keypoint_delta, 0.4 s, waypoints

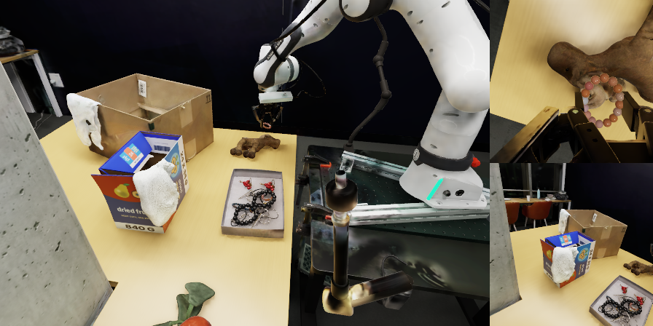R 99 571 1131, 0 100 0, -98 0 -21, 42. Camera 683, 0 57 82, 100 0 0

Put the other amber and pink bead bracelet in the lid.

R465508348462500496542501505
